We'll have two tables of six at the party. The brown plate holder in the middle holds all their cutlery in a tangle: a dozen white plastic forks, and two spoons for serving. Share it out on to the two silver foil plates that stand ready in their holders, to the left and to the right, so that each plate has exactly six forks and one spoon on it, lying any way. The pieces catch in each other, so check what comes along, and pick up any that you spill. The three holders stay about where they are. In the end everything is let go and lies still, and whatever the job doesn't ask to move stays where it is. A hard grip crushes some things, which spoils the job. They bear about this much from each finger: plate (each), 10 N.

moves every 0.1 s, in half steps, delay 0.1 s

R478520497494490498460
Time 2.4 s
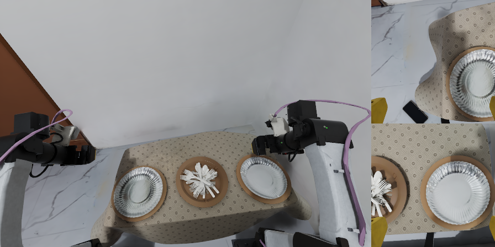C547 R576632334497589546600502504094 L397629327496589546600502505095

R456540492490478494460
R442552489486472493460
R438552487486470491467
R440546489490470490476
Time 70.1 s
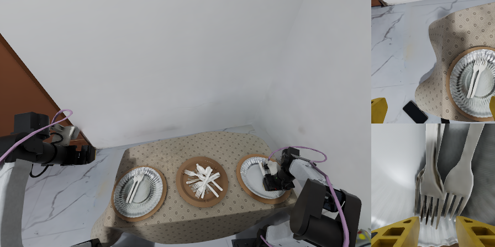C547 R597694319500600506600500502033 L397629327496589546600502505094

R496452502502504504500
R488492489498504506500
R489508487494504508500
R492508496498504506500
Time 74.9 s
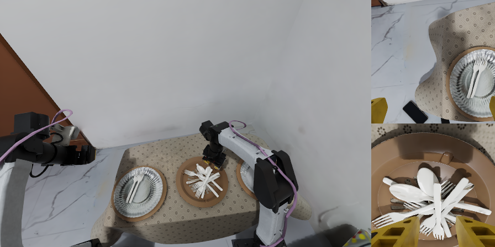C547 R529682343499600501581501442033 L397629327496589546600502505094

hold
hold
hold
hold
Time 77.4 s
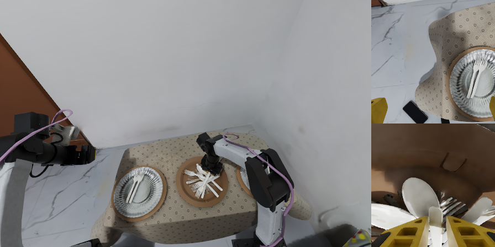C547 R528698341501600501582500443014 L397629327496589546600502505094

R498498500500500500495
R500498500500500500495
R500498500500500500495
R500498502500500500495
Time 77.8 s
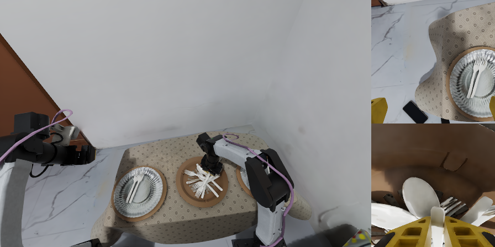C547 R528698341501600501582500443010 L397629327496589546600502505094

R500498500500500500495
R504476506500500500507
R507454512
R509412518
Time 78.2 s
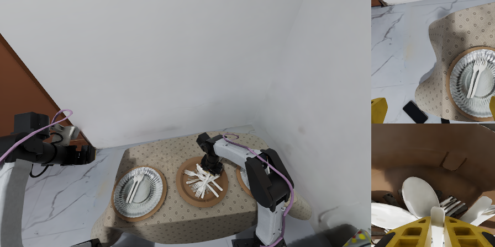C547 R527697341501600501582500443010 L397629327496589546600502505094

R513380517
R516404507
R520442491
R521474481494500498500
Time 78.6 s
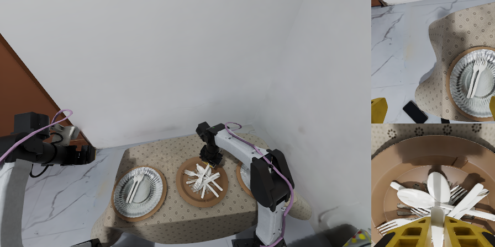C547 R526684345500600503582502442010 L397629327496589546600502505094

R517480487
R512480495
R512480497
R508480500
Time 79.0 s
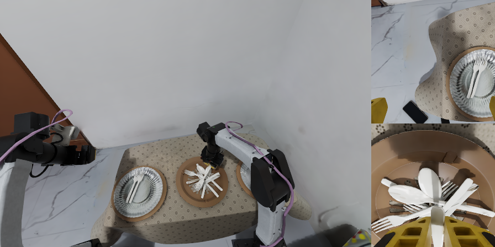C547 R528683343501600500582499442010 L397629327496589546600502505094

R504484500
R500492500
hold
hold
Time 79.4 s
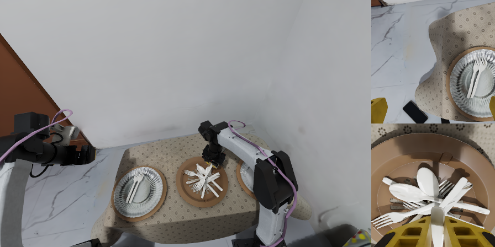C547 R529681343501600501582500442010 L397629327496589546600502505094

hold
R528504505498492502500
R558506509496484502500
R584508508494478502500
R562508501494480502500
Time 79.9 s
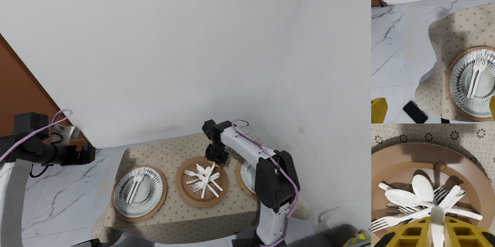C547 R537681345500600500583500445010 L397629327496589546600502505094

R556508498494476504500
R558508499494472504500
R574510497492470504500
R560508499494478504500
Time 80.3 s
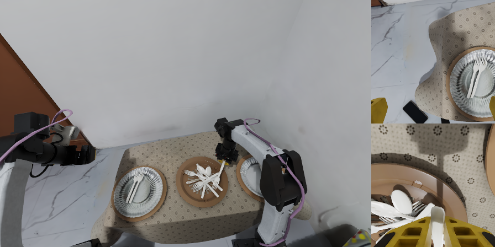C547 R548682346500600498588500453010 L397629327496589546600502505094

R558508497494474504500
R560510497492472504500
R574512497492468504500
R558512497492476504500
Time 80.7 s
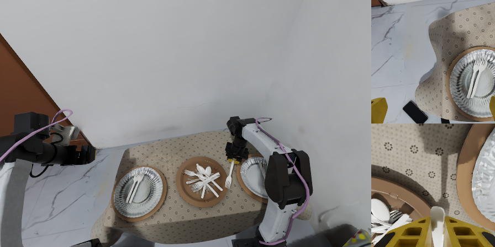C547 R557682347499600497592500461010 L397629327496589546600502505094

R558514499492474504500
R560516501490472504500
R574518505490470504500
R560520507490476502500
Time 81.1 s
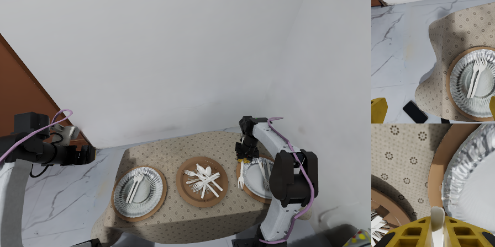C547 R569682347498600495595501470010 L397629327496589546600502505094

R560524507490474502500
R562526507488470501500
R576526509488470503500
R564526507490478502500
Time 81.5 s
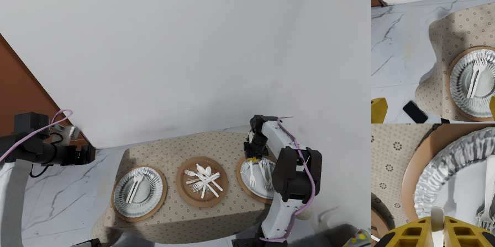C547 R580683349497600493598501480010 L397629327496589546600502505094

R556542502488476501500
R550558500488472501500
R554574506488468503500
R546574508492476502500
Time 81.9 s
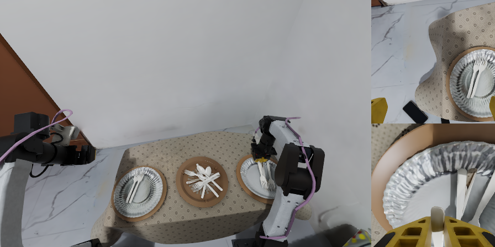C547 R589687349498599489600501491010 L397629327496589546600502505094

R530570509496484502500
R510554508498490500500
R498548504496494502500
R496544502494496502514
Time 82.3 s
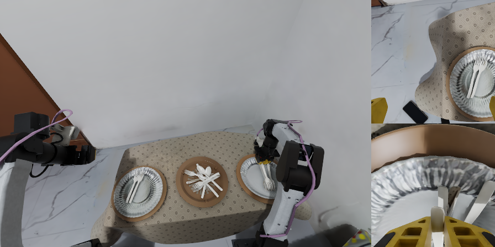C547 R595693350499599488600501497010 L397629327496589546600502505094

R496540500494498502513
R494492496494498502508
R494444494494498502500
R494446496494498502500
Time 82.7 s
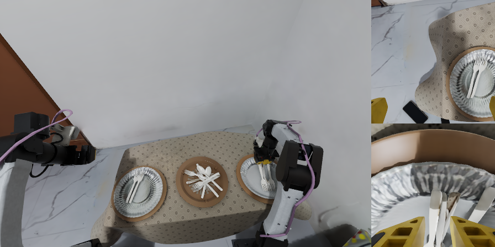C547 R595693350499599488600501498023 L397629327496589546600502505094

R494462496
R491488486492498504500
R491498486492498504500
R492500494
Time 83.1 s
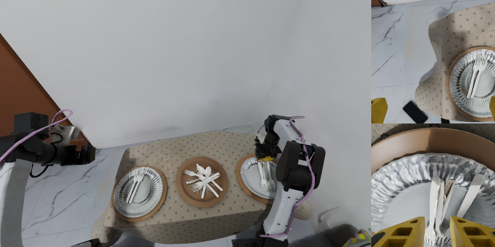C547 R595687350498599487600501498023 L397629327496589546600502505094

R494500498
R496500502
R496500502
R496502502
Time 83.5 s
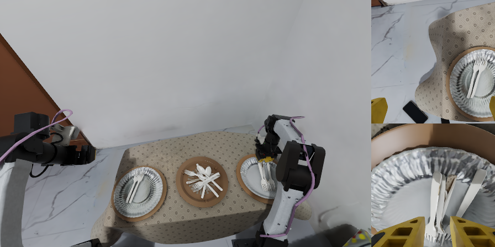C547 R595687349498599486600502498023 L397629327496589546600502505094

R496504500
R496504500
R498504500
R498504500
R498504500
R500504500
R500504500
R500504500
R500504500
R500504500
R500504500
R500504500
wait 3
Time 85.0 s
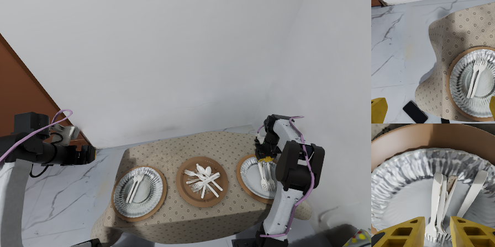C547 R595687349498599485600502499023 L397629327496589546600502505094

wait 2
R498500502500498500500
R488498503502490500500
R474498505502476502500
R456494506504460504500
R442492505506444504500
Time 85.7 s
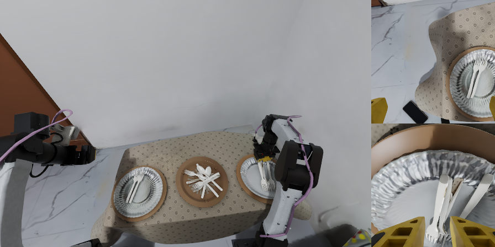C547 R592687350498599485600502505023 L397629327496589546600502505094

R430490503508430506500
R420482502510420508500
R414472502514410509500
R408468500516402511500
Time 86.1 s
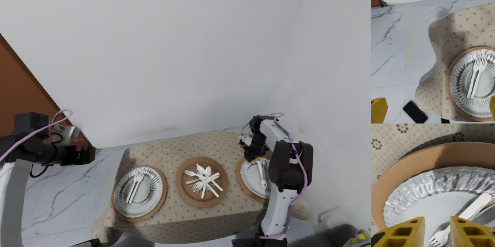C547 R580689350500599484592507539023 L397629327496589546600502505094

R402470494515396513500
R400474490513392513500
R401476484513390513500
R401478480513390513500
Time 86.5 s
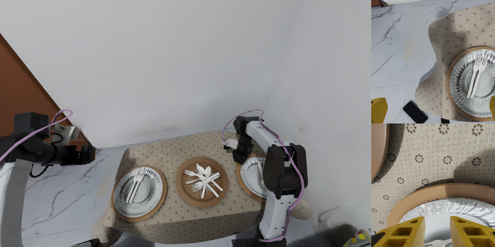C547 R562686349503599488553509584023 L397629327496589546600502505094

R405478474511392515500
R411478472511398515500
R419480470511404513500
R429482469509412512500
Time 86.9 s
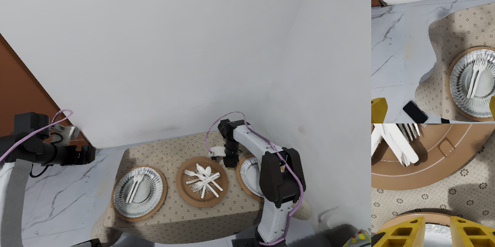C547 R547685344503600492502508600023 L397629327496589546600502505094

R437482471509422512500
R449482476510434510500
R461484480508448510500
R475486485508464508500
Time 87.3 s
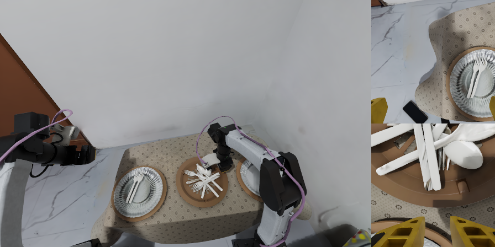C547 R538684340503600494469507595023 L397629327496589546600502505094

R486488491506478508500
R494488494504490506500
R496488496504494506500
R496488496504498506500
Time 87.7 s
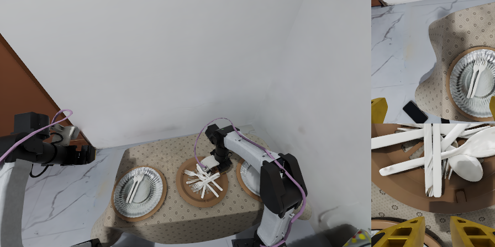C547 R536684339503600495459506591023 L397629327496589546600502505094

R496488496504498506500
R496488496504500506500
R498492498
hold
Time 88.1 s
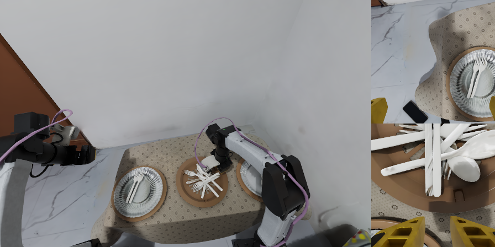C547 R536682339500600497457503590023 L397629327496589546600502505094

hold
hold
hold
hold
R494530492500500500515
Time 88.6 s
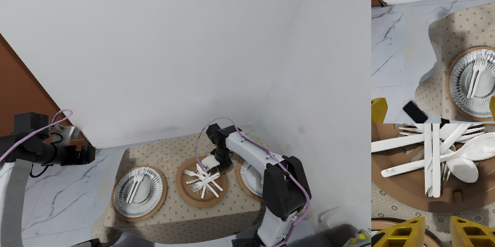C547 R535682339499600497457503590023 L397629327496589546600502505094

R489558483500500500515
R483574479500500500509
R480564493
R482552509508502502500
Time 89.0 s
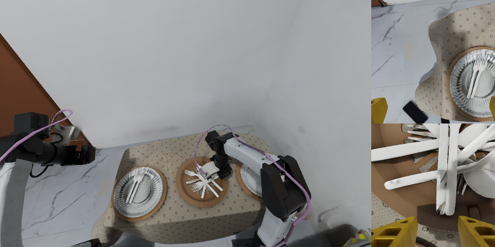C547 R535691334501600494456506590037 L397629327496589546600502505094

R487544515506502502500
R489544514
R492538508
R494534504
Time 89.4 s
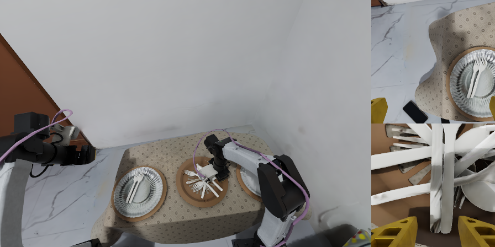C547 R534696336499600497456502590037 L397629327496589546600502505094

R496524502
R496518500
R496516498498502498495
R498516496496502498495
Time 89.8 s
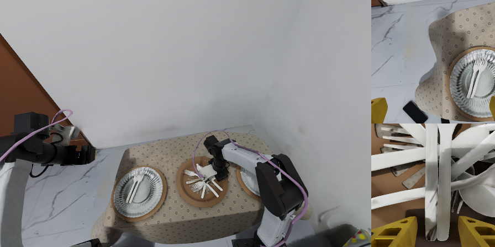C547 R534697337498600499456501590037 L397629327496589546600502505094

R498516496496502498494
R498514496496502498494
R498512496496502498494
R498508498498502498494
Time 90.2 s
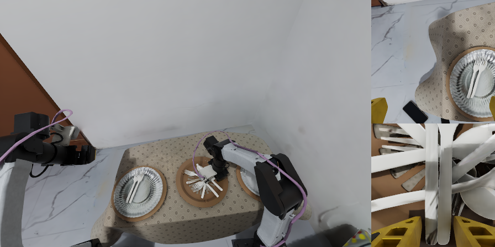C547 R534699336499600498456502590028 L397629327496589546600502505094

R500504498498500498494
R500502500500500498494
R502500500500500498494
R502500502500500500494
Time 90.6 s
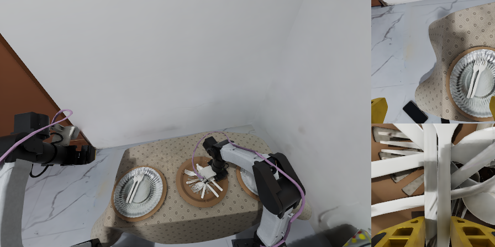C547 R533699336499600497457503590021 L397629327496589546600502505094

R502500502500500500495
R502500502500500500495
R508478508500500500507
R513456515
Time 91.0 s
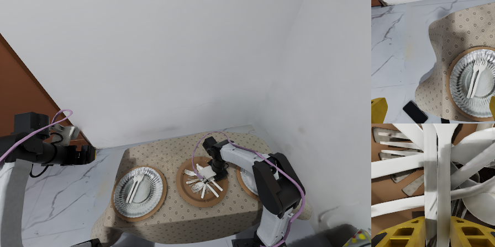C547 R533699336499600497457503590020 L397629327496589546600502505094

R515408519
R517370521
R518392509
R518430491
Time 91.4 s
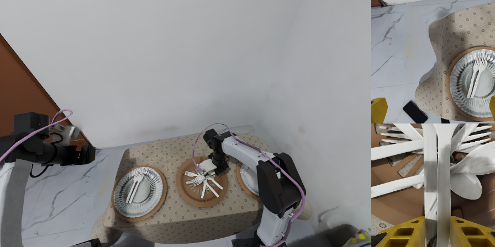C547 R533686342498600499458500591020 L397629327496589546600502505094

R519468477494498496500
R515480483
R510480492
R508480498
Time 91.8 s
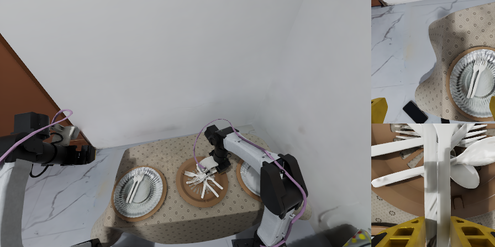C547 R534685339500600495457504590020 L397629327496589546600502505094

R506480500
R506482504
R504486506
R502494506
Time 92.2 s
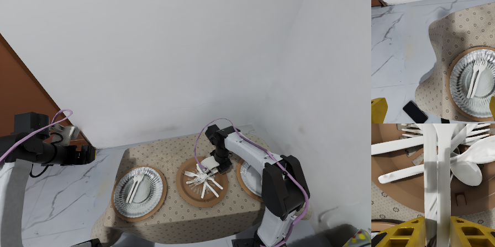C547 R535683338500600496457504590020 L397629327496589546600502505094

hold
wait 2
R468504501502496504500
R438504499506490508500
R412506498508486510500
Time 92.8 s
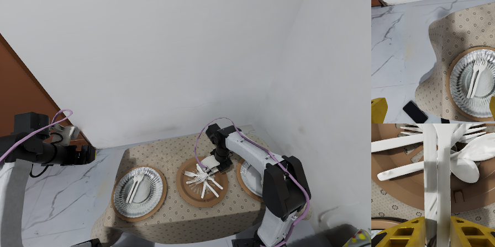C547 R535682339500600497456503590020 L397629327496589546600502505094

R420508498506488510500
R416512502505490512500
R412518504503490514500
R398522502503488514500
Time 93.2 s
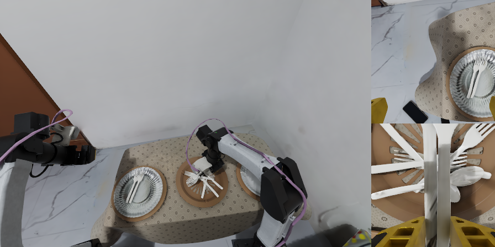C547 R524680338497600502448497586020 L397629327496589546600502505094

R412522498501490514500
R412520498501490514500
R410520500503490514500
R394520501505488514500
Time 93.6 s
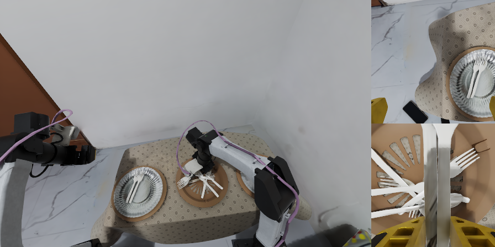C547 R512681338492600504442492581020 L397629327496589546600502505094

R410522498501490512500
R412522498501490514500
R410522500501490514500
R396522497503488516500
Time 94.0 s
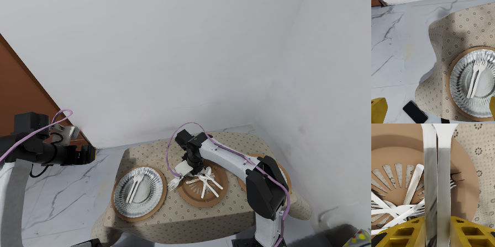C547 R499682338486599508436485576020 L397629327496589546600502505094

R408522496501490514500
R410522494501490514500
R406522496501488514500
R392522497503486514500
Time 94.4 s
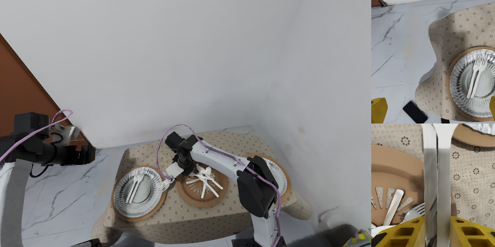C547 R487682338481598509432480571020 L397629327496589546600502505094

R408524492501488512500
R410524492501488512500
R408522494501488514500
R394522493503484514500
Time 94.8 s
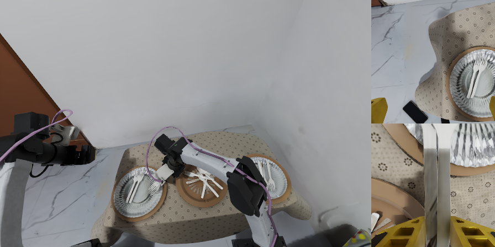C547 R476683338477597511428475565020 L397629327496589546600502505094

R412526490501486512500
R410528488501486512500
R408530490501484512500
R392528491503482514500
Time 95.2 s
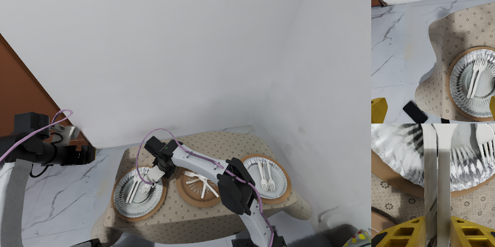C547 R464683337472595512426470560020 L397629327496589546600502505094

R410530488501484512500
R419548484501482512500
R423564487501482512500
R412578492503480514500
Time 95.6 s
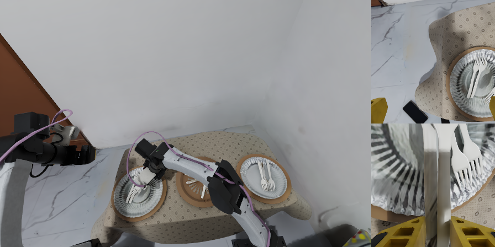C547 R452686337466593513423465553020 L397629327496589546600502505094

R424566491503484512500
R442558489501488512500
R458548492500492510500
R466542495500494510500
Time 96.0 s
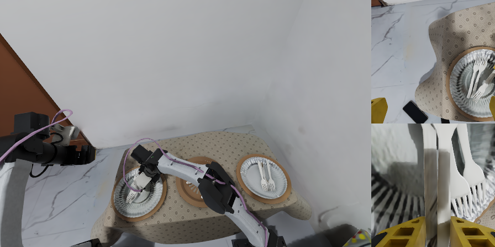C547 R446693337463592513421462548020 L397629327496589546600502505094

R476552491496496506500
R483554487496496502514
R485554485494496502512
R487504485494496500507
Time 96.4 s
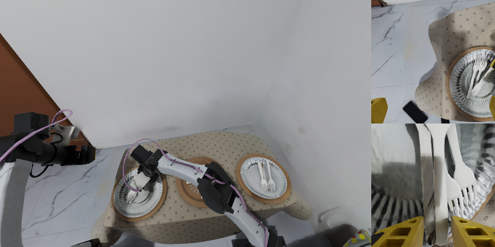C547 R444693338460591514422459547028 L397629327496589546600502505094

R487456485494496500500
R487458485494496502500
R487480485494496502500
R497522478492496496500
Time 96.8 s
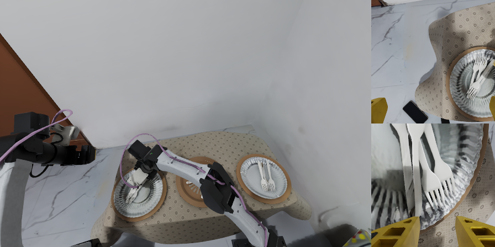C547 R442685338459590515423457546032 L397629327496589546600502505094

R497526480492496496500
R489522485494496500500
R487520487
R487518487
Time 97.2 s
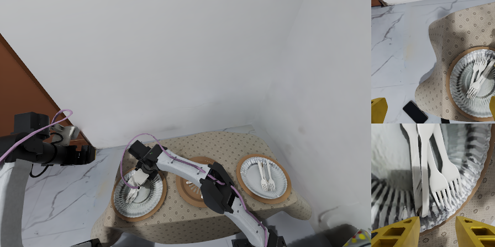C547 R444686337461591513421460547032 L397629327496589546600502505094

R486518491
R488514493
R492508500
R496500504
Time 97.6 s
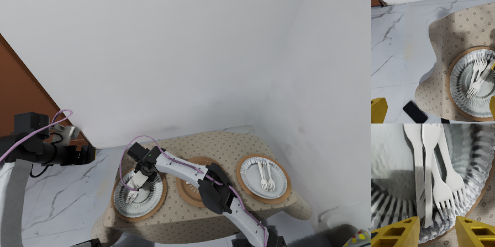C547 R443689335461592510420461546032 L397629327496589546600502505094

R498494506
R500494504
R500494504
R502496502
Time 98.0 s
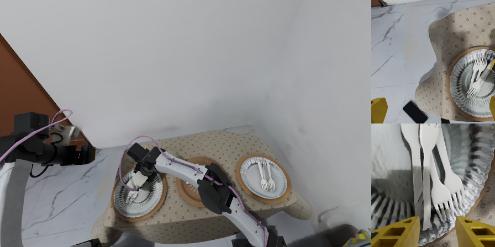C547 R442689335460591510421460546032 L397629327496589546600502505094

R502496502
R504498502
R504498502
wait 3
R506498502500504500500
R520496507496510500500
R539492514492522498500
R565484521486536495500
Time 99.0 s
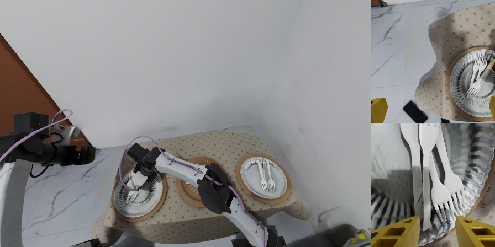C547 R443690335461592510421461547032 L397629327496589546600502505094

R589466530484552497500
R611452535480564497500
R629450532478574495500
R641456526476584493500
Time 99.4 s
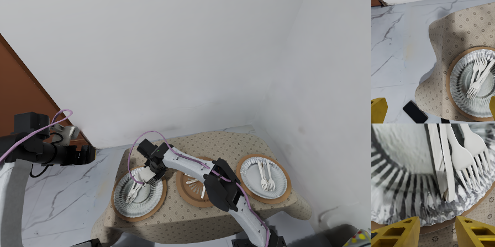C547 R458688340466594510436470571032 L397629327496589546600502505094

R656466513472592489500
R666472503470598489500
R673476492471602487500
R675478480473606487500
